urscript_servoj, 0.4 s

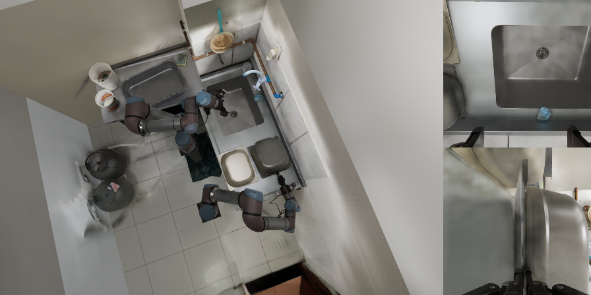R joints 63 -49 88 -66 -31 -65, 621 -201 59, 0 97 -24, 1 24 97, 4. L joints 71 -127 112 -101 -81 -16, 368 349 387, 48 0 -88, 0 100 0, 88. Camera 161 -149 1784, 6 17 -98, 94 -34 0
servoj([1.1025, -0.8554, 1.5320, -1.1565, -0.5325, -1.1279]) # right
rq_move(242) # right
servoj([1.2409, -2.2222, 1.9605, -1.7709, -1.4082, -0.2866]) # left
rq_move(0) # left

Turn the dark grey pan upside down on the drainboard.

servoj([1.0949, -0.8460, 1.5807, -1.3487, -0.5734, -1.0144]) # right
rq_move(255) # right
